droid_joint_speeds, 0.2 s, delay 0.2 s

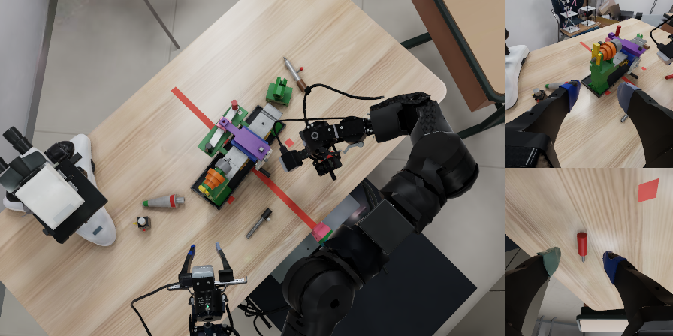R joints 33 33 -71 86 37 14 -72, 203 -132 55, -6 -15 -99, 94 -34 0, 51. L joints 46 -59 -11 93 -30 -30 -36, 215 238 218, 75 -61 -26, -63 -78 0, 44. Camera 67 239 1402, 17 -16 -97, -69 -72 0

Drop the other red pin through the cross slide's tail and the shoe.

[0.00, 0.02, 0.00, 0.02, -0.01, 0.01, 0.03, 0.51, 0.00, 0.00, 0.00, 0.00, 0.00, 0.00, 0.00, 0.56]
